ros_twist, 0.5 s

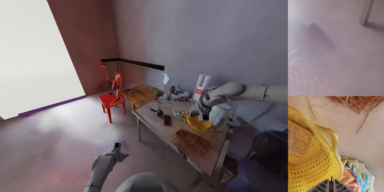R 578 -396 149, 48 -10 -87, 20 98 0, 1. L 430 234 -187, 50 1 -87, -2 -100 -2, 119. Base. Camera 40 25 661, 87 0 -50, 0 -100 0

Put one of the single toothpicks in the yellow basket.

right_twist: {linear: {x: -0.002, y: -0.164, z: -0.095}, angular: {x: 0.05, y: 0.17, z: -0.06}}
right_gripper: {position: 0.000}
left_twist: {linear: {x: 0.000, y: 0.000, z: 0.000}, angular: {x: 0.00, y: 0.00, z: 0.00}}
left_gripper: {position: 0.119}
cmd_vel: {linear: {x: 0.000, y: 0.000}, angular: {z: 0.000}}
